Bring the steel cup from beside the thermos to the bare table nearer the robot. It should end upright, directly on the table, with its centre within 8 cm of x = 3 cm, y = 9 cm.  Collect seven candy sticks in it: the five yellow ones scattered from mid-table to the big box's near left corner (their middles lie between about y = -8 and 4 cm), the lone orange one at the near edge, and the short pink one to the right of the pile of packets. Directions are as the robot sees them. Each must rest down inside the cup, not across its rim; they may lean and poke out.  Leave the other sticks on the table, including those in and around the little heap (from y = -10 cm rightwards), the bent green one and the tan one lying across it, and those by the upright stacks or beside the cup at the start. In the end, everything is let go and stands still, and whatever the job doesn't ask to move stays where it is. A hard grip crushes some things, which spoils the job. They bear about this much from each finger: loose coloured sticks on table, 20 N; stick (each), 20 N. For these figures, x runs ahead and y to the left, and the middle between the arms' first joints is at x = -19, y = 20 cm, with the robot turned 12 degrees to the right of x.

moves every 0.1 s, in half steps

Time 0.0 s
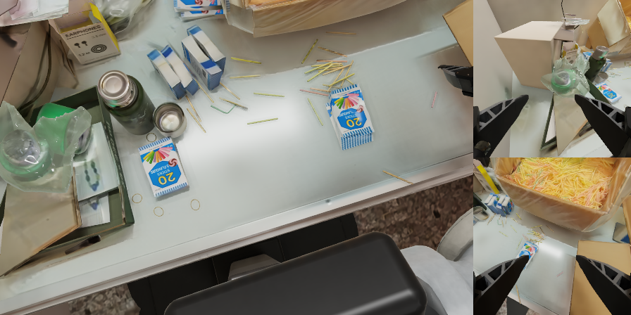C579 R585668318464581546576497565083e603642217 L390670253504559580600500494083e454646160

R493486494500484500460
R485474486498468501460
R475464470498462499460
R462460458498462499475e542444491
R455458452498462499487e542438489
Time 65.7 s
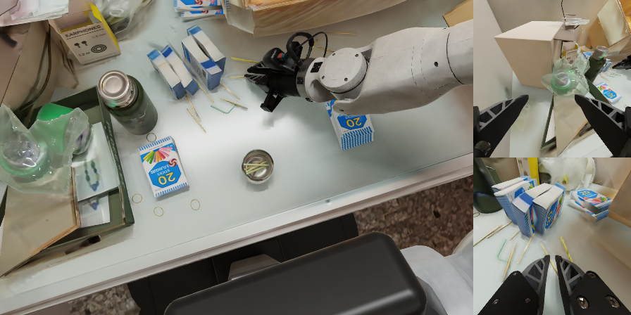C579 R504725333433567532543500590008e587614300 L390670253504559580600500494083e454646160

R500504500500500500493
hold
R502504499
R502504499
R503486488500498492500
R506470479502498486500
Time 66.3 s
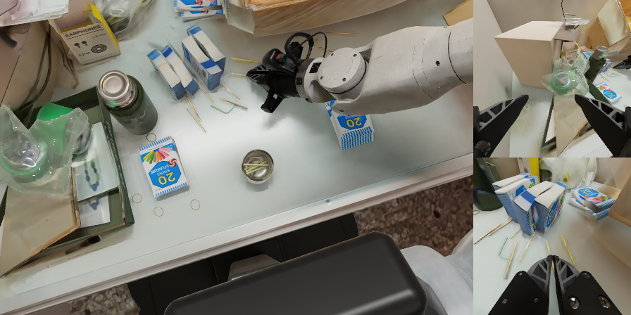C579 R505725332435569532543499590004e587613300 L390670253504559580600500494083e454646160

R503454457504494478500
R504448441504492470500
R500442423503490468500
R501440419503490468500
R503440416503490468500
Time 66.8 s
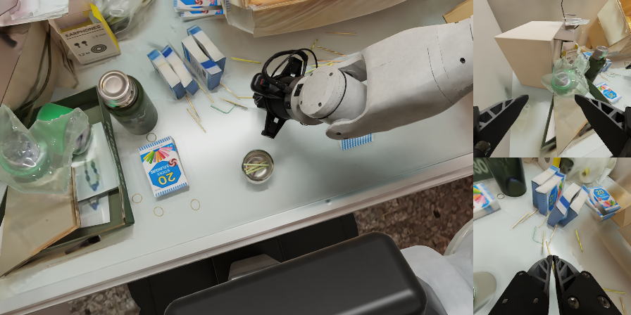C579 R508712315458585531534484593004e589601302 L390670253504559580600500494083e454646160

R503440416502490469500
R501442413502490469500
R501442415502490469500
R499442415502488469500
R500442417505490468500
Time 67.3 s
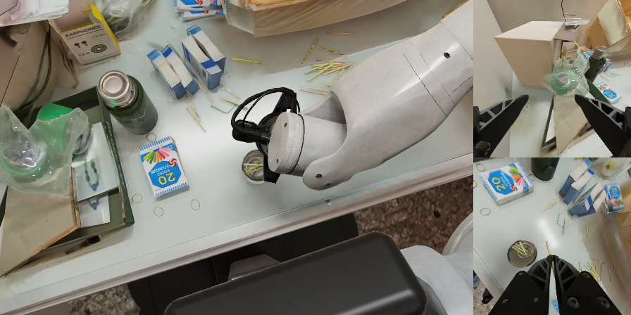C579 R512698293485594531521473594003e579597306 L390670253504559580600500494083e454646160

R497452429504490472500
R498462441503490474500
R497480472502494486500
R491492493e479486502
Re493488502
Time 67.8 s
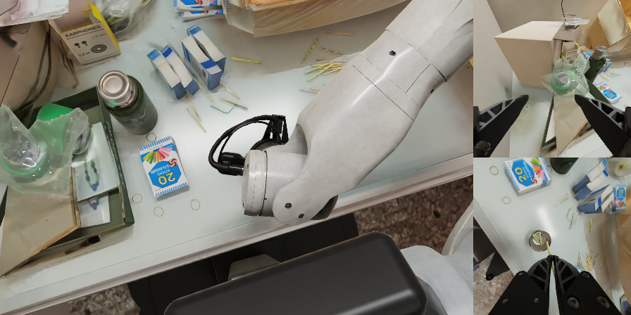C579 R512692284497595531512469594003e564596310 L390670253504559580600500494083e454646160

hold
hold
hold
R498524501e494516500
R495578503500502500500e482550499
R502624499e472578494
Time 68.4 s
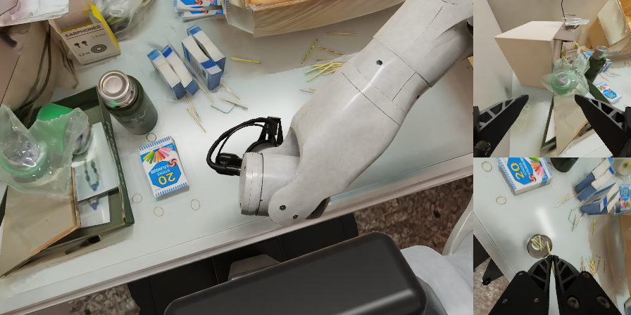C579 R510701285496595532513469594003e562600310 L390670253504559580600500494083e454646160

R512608493e479568492
R512552493e491534495
R503514497
hold
hold
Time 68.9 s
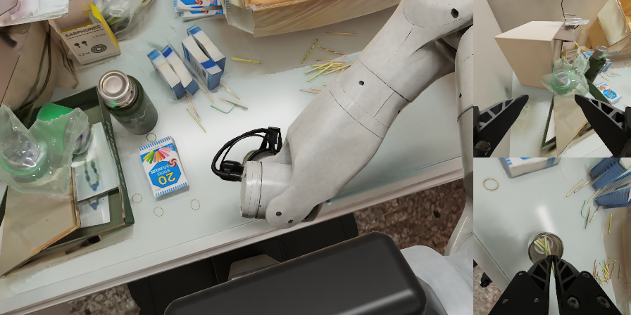C579 R512711284498595531513469594003e560608309 L390670253504559580600500494083e454646160

hold
hold
R500498500500498500518
R500494500500498500518
R499482502501504511511
R499472502500510521500
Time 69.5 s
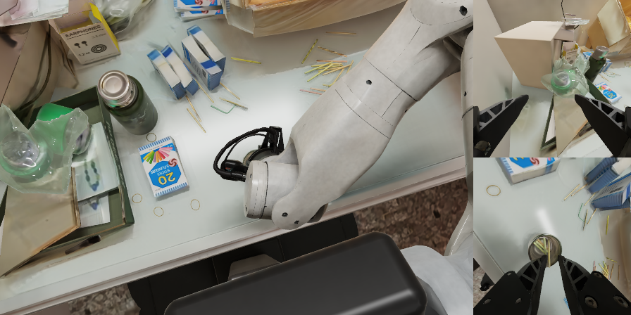C579 R511709284493594532516469594021e563606309 L390670253504559580600500494083e454646160

R500462515500512521500
R500454529502510517500e548456499
R498460539502508515500e544456498
R497470541501506513500
R499484525500504506500
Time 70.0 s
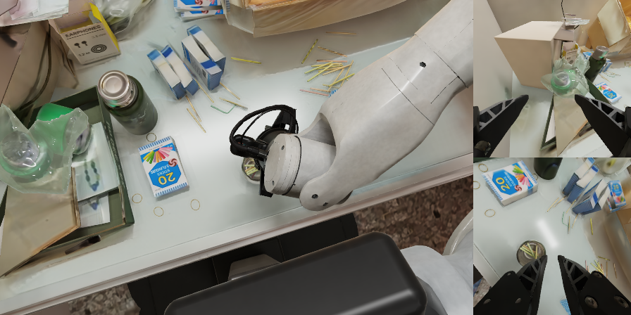C579 R511701291482593533527473592021e574599308 L390670253504559580600500494083e454646160

R501492511
hold
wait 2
R498506506499504504500e502504499
R486522521497514512500e507512496
R475544547494526521500e514524494
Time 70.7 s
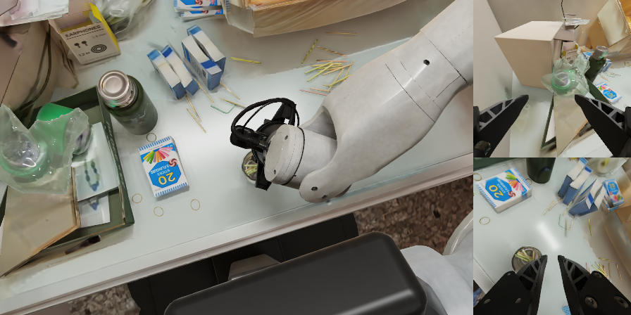C579 R509702293480592533532475591021e576599308 L390670253504559580600500494083e454646160

R465558573494532529500e519534491
R468564599494534536500e525538486
R476564618500532539500e528540483
R493558631506528539500e528542481
R510550627510522538500e529540479
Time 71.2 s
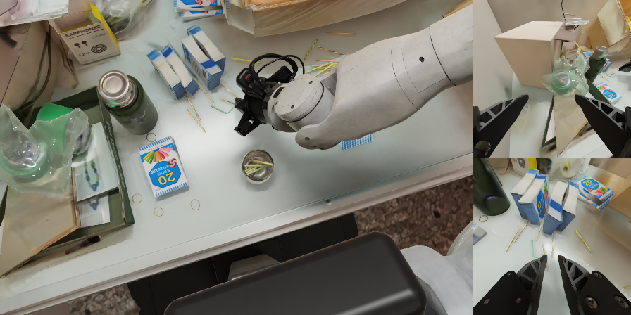C579 R501718321456580540562496578021e582608304 L390670253504559580600500494083e454646160

R529540620514514533500e527534478
R539530598514506525500e524528482
R540518573512502516500e519520484
R528510541508502508500e511512491
R512504516e505506495
